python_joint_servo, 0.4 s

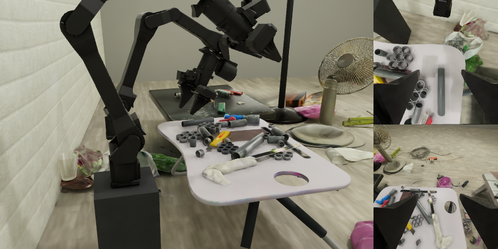R joints 1 69 74 -44 0 -1, 350 -160 276, 77 1 -64, 2 -100 1, 85. L joints 7 112 82 -89 1 177, 244 192 67, -47 -8 -88, -18 98 0, 86. Camera -36 -915 371, 23 92 -30, 97 -25 -1
right.servo_j([0.019, 1.205, 1.285, -0.773, 0.007, -0.009])
right.gripper.move(0.085)
left.servo_j([0.127, 1.953, 1.423, -1.545, 0.025, 3.092])
left.gripper.move(0.086)

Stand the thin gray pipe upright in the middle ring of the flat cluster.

left.servo_j([0.140, 1.996, 1.489, -1.553, 0.020, 3.099])
left.gripper.move(0.037)
